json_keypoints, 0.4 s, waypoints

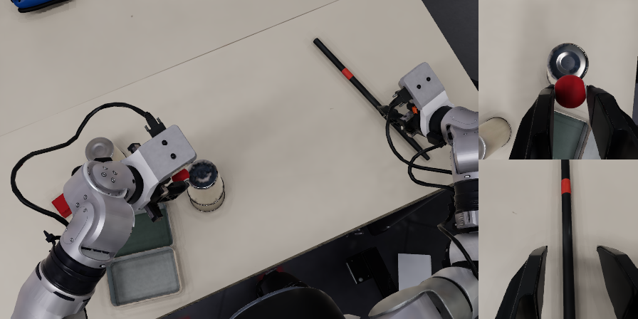R 306 -363 51, 72 19 -67, 24 -97 -2, 40. L 303 19 178, 7 -56 -82, -99 -15 1, 24. Camera 81 29 939, 26 -12 -96, -43 -90 0
{"right": {"points": [219.7, -385.7, 131.8, 298.7, -334.0, 51.8, 313.1, -392.7, 50.8]}, "left": {"points": [293.9, 86.6, 276.9, 280.8, 16.1, 178.2, 324.4, 22.5, 177.7]}}

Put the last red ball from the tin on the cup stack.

{"right": {"points": [219.8, -385.7, 131.9, 298.9, -334.4, 51.9, 313.0, -392.3, 51.0]}, "left": {"points": [295.0, 63.4, 263.3, 293.7, -5.5, 164.5, 313.5, -2.6, 164.3]}}
